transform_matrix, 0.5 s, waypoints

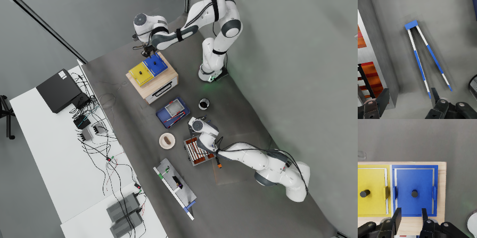R 399 -723 380, -5 -1 -100, -99 -14 5, 33. L 304 -101 104, -24 4 -97, -29 -96 4, 65. Camera 563 -58 1479, -8 -15 -99, -86 50 0
right matrix: 0.145 -0.988 -0.049 0.399 -0.989 -0.144 -0.012 -0.723 0.005 0.050 -0.999 0.380; gripper: 0.033
left matrix: 0.924 -0.294 -0.244 0.304 -0.294 -0.955 0.037 -0.101 -0.244 0.038 -0.969 0.104; gripper: 0.065

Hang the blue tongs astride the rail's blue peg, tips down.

right matrix: 0.146 -0.988 -0.048 0.399 -0.989 -0.145 -0.011 -0.722 0.004 0.050 -0.999 0.380
left matrix: 0.940 0.016 -0.341 0.295 0.012 -1.000 -0.015 -0.137 -0.341 0.010 -0.940 0.085
